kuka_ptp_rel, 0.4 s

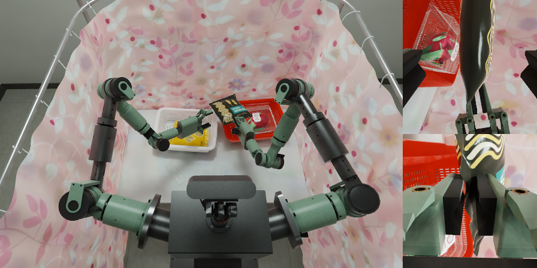R joints 10 94 -46 -118 -156 -91 -107, 513 -124 230, 86 18 -47, 48 -4 87, 9. L joints -23 81 -136 119 14 -61 -64, 530 11 233, 56 -78 -29, 32 -13 94, 73. Camera -183 29 1303, 50 2 -87, 0 -100 -3

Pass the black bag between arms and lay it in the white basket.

R: GRIP(2.4)
L: PTP_REL {A1 0.20, A2 4.58, A3 -0.95, A4 -8.25, A5 -3.71, A6 4.80, A7 1.46}
L: GRIP(69.0)
